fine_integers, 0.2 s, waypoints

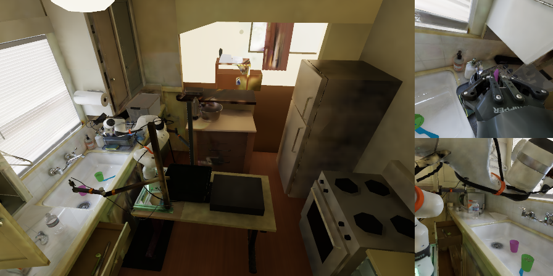R 584 -399 317, 64 -59 -49, -45 -81 38, 8. Camera -690 1269 1427, 10 -81 -57, -99 -13 0
58398,-39949,31727,22863,-3344,11075,840

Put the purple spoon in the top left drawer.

56319,-33894,30366,23410,-5211,10299,134
